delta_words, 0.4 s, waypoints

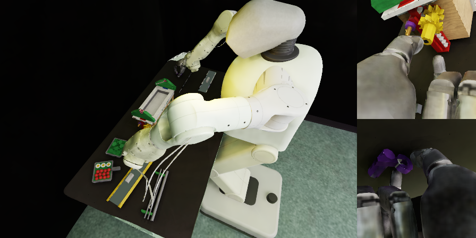R -6 849 1170, -29 96 -2, 20 4 -98, 25, tips -31 -80 198, -28 -110 198, -15 -76 100, 4 -80 92, 22 -87 79. L -170 759 538, 5 12 99, 13 98 -12, 27, tips -33 87 194, -32 120 193, -12 79 98, 5 80 91, 24 86 80. Camera 863, 0 76 65, 100 0 0

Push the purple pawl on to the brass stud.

R left 5 down 2 tipaway 0 close 15t503493496i503508496l500500500 L right 0 open 2t500501500i500499500m500500500r500500500
